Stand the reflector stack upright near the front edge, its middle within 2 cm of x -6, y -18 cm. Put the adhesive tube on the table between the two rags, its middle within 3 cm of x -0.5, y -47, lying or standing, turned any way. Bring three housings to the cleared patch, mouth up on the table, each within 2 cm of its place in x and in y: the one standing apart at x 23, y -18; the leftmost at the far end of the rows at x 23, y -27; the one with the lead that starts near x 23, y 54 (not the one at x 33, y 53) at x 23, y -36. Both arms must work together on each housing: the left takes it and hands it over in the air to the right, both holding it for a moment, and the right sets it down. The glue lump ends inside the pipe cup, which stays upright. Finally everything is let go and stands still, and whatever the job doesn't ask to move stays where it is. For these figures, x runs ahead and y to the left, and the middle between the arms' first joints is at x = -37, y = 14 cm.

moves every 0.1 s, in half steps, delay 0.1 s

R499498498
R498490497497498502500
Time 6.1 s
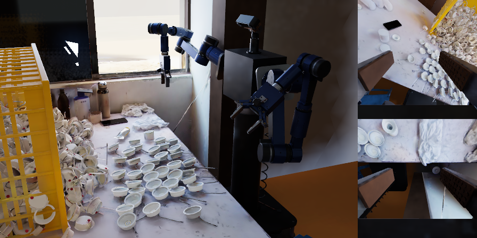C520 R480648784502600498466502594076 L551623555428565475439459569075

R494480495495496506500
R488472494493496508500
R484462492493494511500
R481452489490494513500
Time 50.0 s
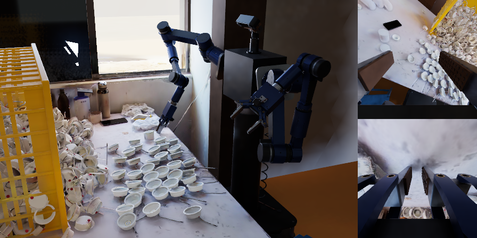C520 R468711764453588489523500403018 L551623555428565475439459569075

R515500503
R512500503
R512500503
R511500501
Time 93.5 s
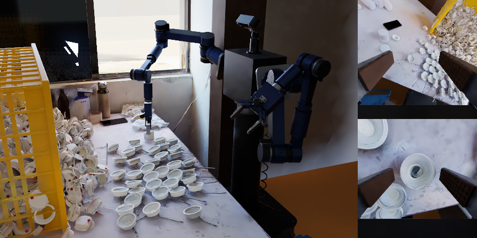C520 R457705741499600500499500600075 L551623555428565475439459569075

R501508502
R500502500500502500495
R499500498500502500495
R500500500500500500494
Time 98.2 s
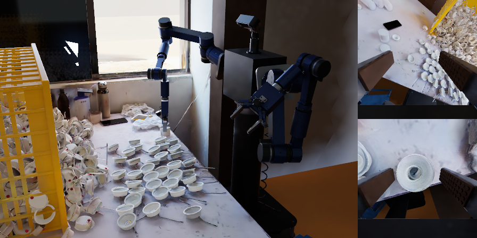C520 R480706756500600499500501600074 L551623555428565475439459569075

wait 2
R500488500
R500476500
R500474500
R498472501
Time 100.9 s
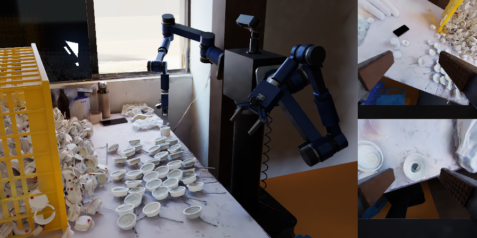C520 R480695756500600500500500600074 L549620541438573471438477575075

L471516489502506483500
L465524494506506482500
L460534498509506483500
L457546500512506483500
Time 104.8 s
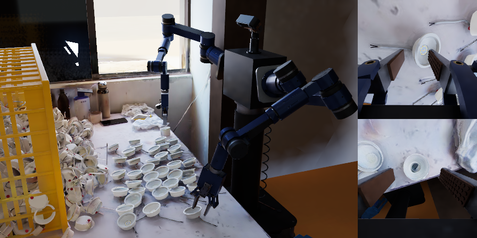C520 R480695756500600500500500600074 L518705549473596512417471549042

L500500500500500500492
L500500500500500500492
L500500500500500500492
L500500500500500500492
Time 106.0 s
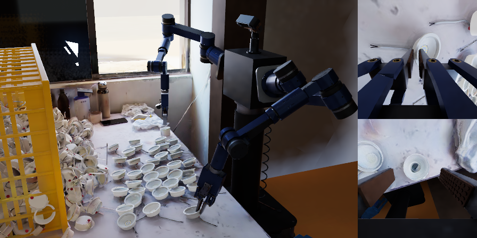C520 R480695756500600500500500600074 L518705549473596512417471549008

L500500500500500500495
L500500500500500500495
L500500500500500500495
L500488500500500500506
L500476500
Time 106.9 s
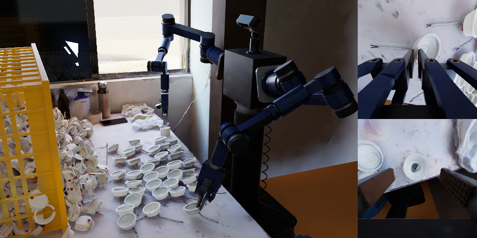C520 R480695756500600500500500600074 L519700548474596512417471548006

L499472498
L499472498
L497472500
L497472500
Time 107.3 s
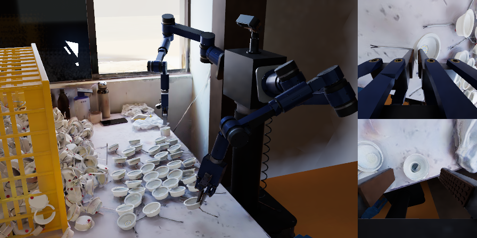C520 R480695756500600500500500600074 L519694548474596512417471548007

L500472500
L500478500
L499490498
hold
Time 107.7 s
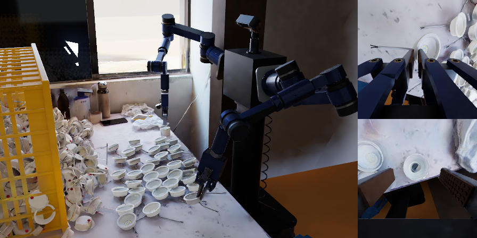C520 R480695756500600500500500600074 L519689548474596512417471548007

hold
hold
L492500506
L473500521501502502500
L448502541505506504500
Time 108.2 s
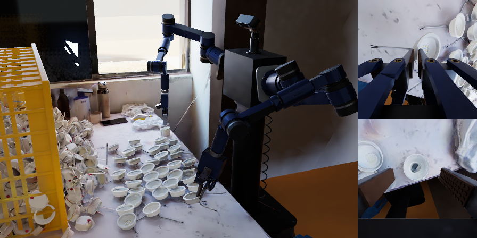C520 R480695756500600500500500600074 L517689549473596512417471548007

L425502561506508505500
L408500584506508508500
L394494608509510508500
L386490627509512508500
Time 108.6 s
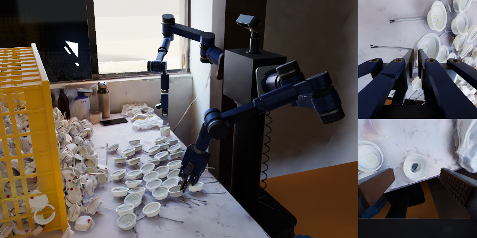C520 R480695756500600500500500600074 L500689564470594518421465551007

L385486645507514509500
L388480666510516510500
L399476680510516510500
L411470678507516509500
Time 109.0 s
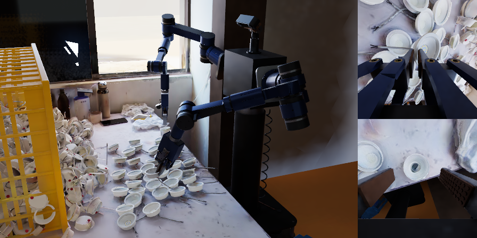C520 R480695756500600500500500600074 L476686595466590527429456555007

L429468682508516507500
L443470681508516507500
L460472670505514506500
L475474646504512505500
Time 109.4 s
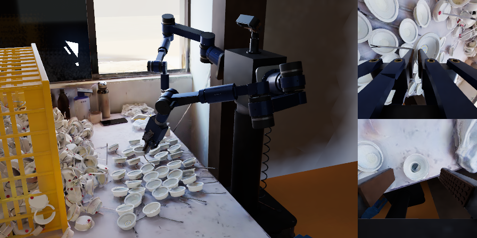C520 R480695756500600500500500600074 L461679633464586536438449559007

L485476623504512505500
L492484590502508503500
L498492552
L499496518
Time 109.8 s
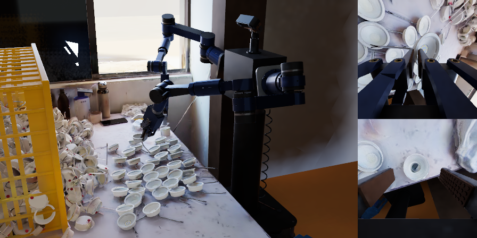C520 R480695756500600500500500600074 L458675656464584540443446562007

L500498503
hold
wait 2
R494498489
R475492458494502499500
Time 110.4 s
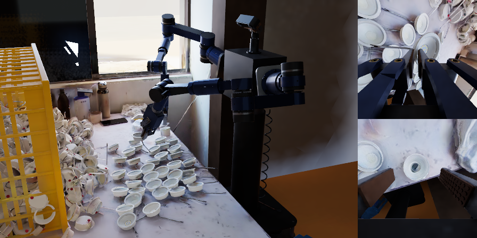C520 R480695756500600500500500600074 L457675657464584540443446562007

R454482414487504500500
R440468377483504501500
R433454349478504502500
R436440327476504501500
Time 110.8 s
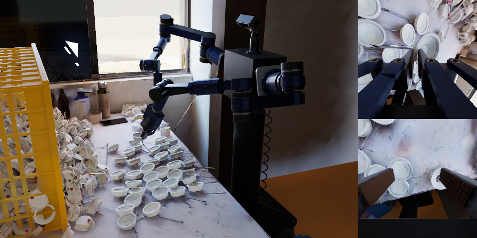C520 R469690735500599489504511599074 L457675657464584540443446562007

R437426318476506501500
R454420318474504502500
R461418330476504501500
R472422357478502502500
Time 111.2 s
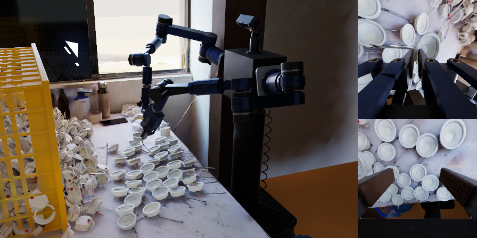C520 R456674697498596470508530595074 L457675657464584540443446562007

R487438391484502502500
R496464437491500502500
R500488477
R499498496
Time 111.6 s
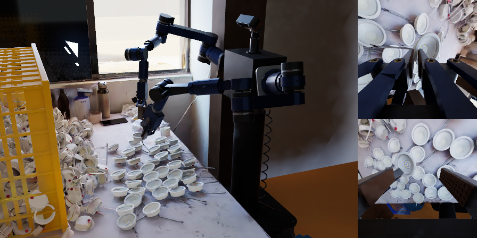C520 R453663677497592461508539592074 L457675657464584540443446562007

hold
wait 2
R501510494499500498495
R500518490499500498495
R500520490500500500494
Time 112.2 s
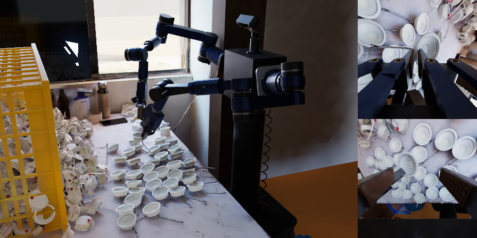C520 R453663676497592460508540591072 L457675657464584540443446562007

R500518490500500500494
R501518492500500497494
R499516493500500497494
R499514493500500500494
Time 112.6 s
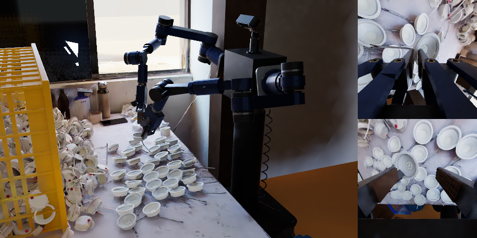C520 R453667674498592460508540591064 L457675657464584540443446562007

R501512494500500500494
R501510494499500498494
R501510494499500498494
R500508497500500500494
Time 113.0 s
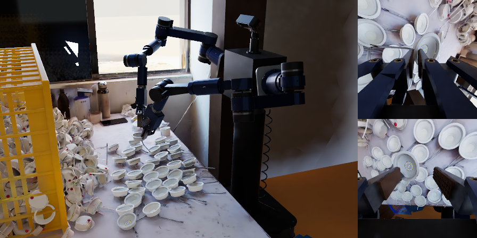C520 R453670672498591459508541591056 L457675657464584540443446562007

R500506497500500500494
R499508496500500500494
R499508496500502500494
R500506497500500500494
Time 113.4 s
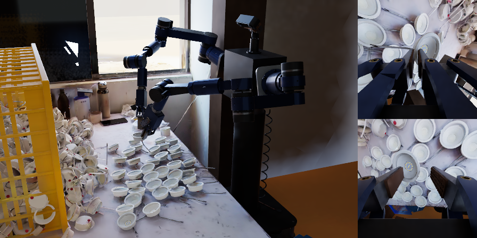C520 R453671671498591459508541591047 L457675657464584540443446562007

R499506498500500500494
R500506497500500500494
R502504499500500500494
R500504500500500500494
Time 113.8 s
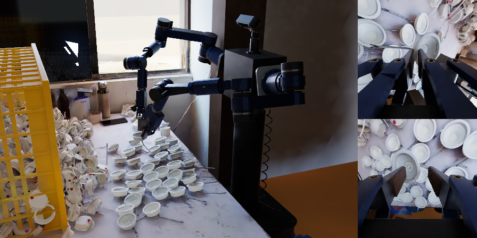C520 R453672671498591459508541591039 L457675657464584540443446562007

R499504498500500500494
R499504498500500500494
R500506497500500500494
R500506497500500500494
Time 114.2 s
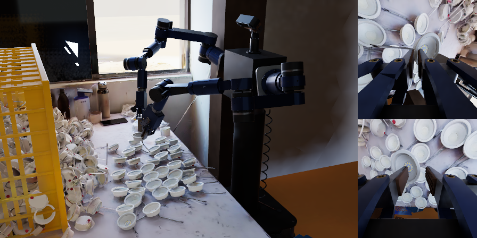C520 R453673670498591459508541591030 L457675657464584540443446562007

R502504499500500500494
R502504499500500500495
R499504498
R499506498
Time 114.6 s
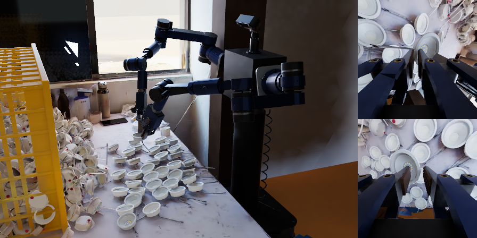C520 R453674670498591459508541591023 L457675657464584540443446562007

hold
hold
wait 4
R500504500500500497500
R500506500
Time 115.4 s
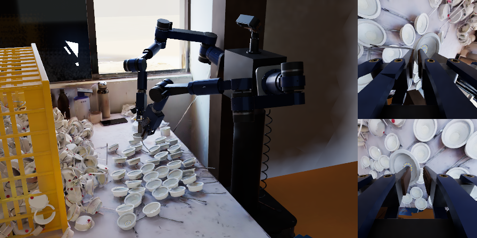C520 R453675670498591459508541591023 L457675657464584540443446562007

R500504500499502498500
R500504500
R498504501499500498500
R498504501
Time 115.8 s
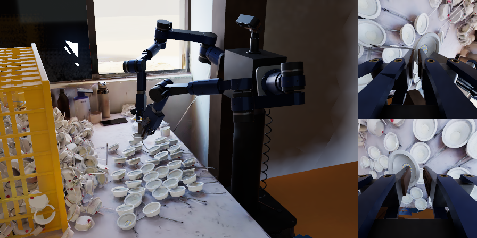C520 R453676670499591459509541591023 L457675657464584540443446562007

hold
hold
hold
R500500500499500498495
R500500500499500498495
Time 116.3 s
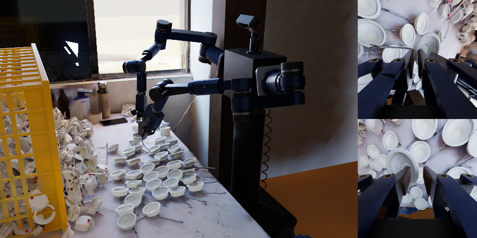C520 R453676670500591458509541591022 L457675657464584540443446562007

R500502500500500500494
R500500500500500500494
R500500500500500500494
R500500500500500500495
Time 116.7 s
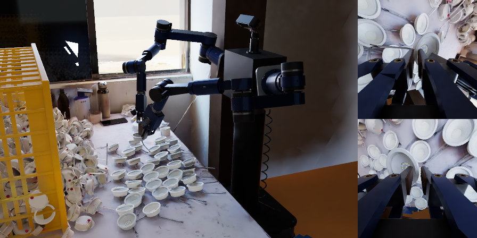C520 R453676670500591458509542590013 L457675657464584540443446562007

R500500500500500500495
R500500500500500500495
R500500500500500500495
R500500500500500500495
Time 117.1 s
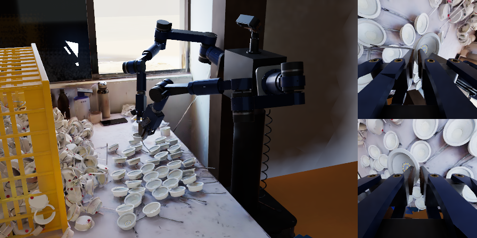C520 R453676669500591458509542590009 L457675657464584540443446562007

R500500500500500500495
R500500500500500500507
hold
hold
hold
